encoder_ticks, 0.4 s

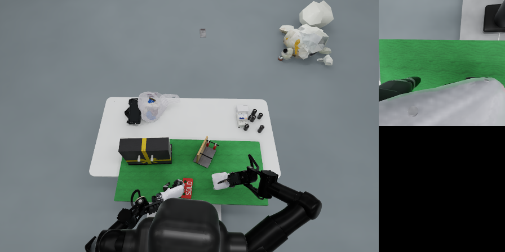R joints 95 -56 -28 109 -132 8 33, 275 -209 153, -25 -31 -92, -5 95 -31, 67, tips -57 100 189, -60 185 202, -63 120 151, -83 124 141, -103 129 132. L joints 4 13 -49 -104 -125 14 -23, 294 60 77, 60 5 -80, -8 -99 -12, 69, tips 34 98 187, 36 198 195, 43 126 147, 64 131 139, 85 135 132. Camera 34 -18 1286, 47 1 -88, 4 -100 1
3134,1416,1726,3293,542,2136,2419,67,-57,100,189,-60,185,202,-63,120,151,-83,124,141,-103,129,132,2098,2196,1494,869,624,2209,1783,69,34,98,187,36,198,195,43,126,147,64,131,139,85,135,132

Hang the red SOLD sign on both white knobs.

3134,1416,1726,3293,542,2136,2419,74,-57,101,189,-60,184,203,-63,120,151,-83,124,141,-103,129,132,2102,2160,1493,879,545,2203,1765,74,34,98,187,36,198,195,43,126,146,64,131,139,85,135,132
